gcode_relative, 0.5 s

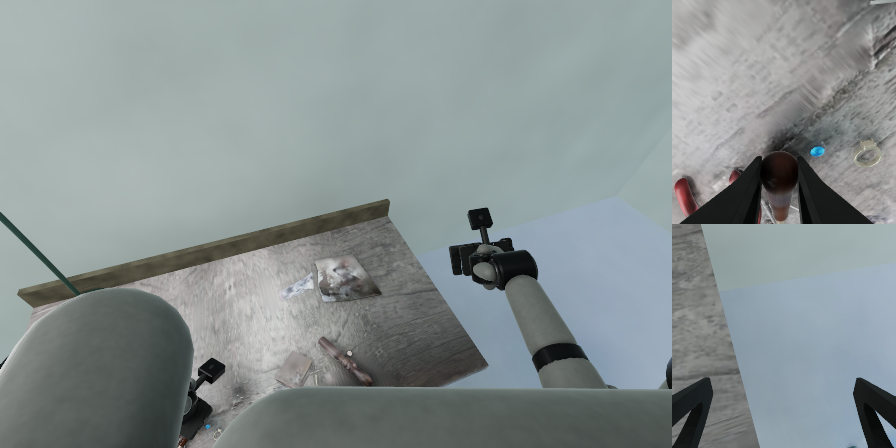R 582 -278 220, 71 -13 -69, 3 -98 21, 89. L 263 367 18, 0 0 -100, -45 -89 0, 22. Base. Camera 65 60 848, 70 0 -71, 1 -100 1

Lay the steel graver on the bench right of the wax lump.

T2 G91 G1 X1.0 Y-6.9 Z6.0 A-0.7 B0.2 C-0.1 S14.1
